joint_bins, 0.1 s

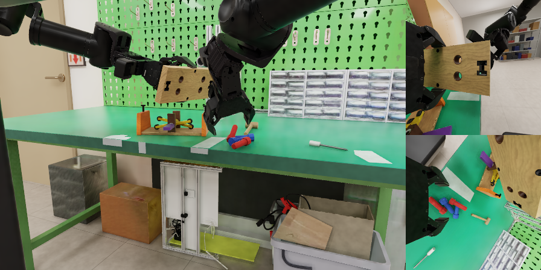R joints -25 -63 65 -125 -62 37 -40, 400 -201 54, 67 15 -73, 50 -81 29, 86. L joints -51 35 -78 -82 -46 -35 2, 435 -70 161, 9 -94 -33, 6 34 -94, 96. Camera -280 -426 172, 90 40 -19, 41 -91 0

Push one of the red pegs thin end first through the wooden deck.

121 125 129 129 132 136 147 204 128 128 128 128 128 128 128 128
